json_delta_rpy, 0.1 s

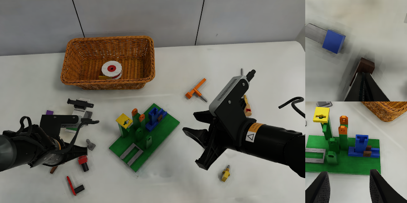R 220 -94 212, 55 59 -59, 76 -65 5, 37. L 243 253 27, 24 12 -96, 2 -99 -12, 0. Camera -1 15 684, 52 -4 -85, -9 -100 0

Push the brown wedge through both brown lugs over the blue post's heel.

{"right": {"grip": 0.36}, "left": {"position": {"x": -0.7, "y": 0.7, "z": 5.7}}}
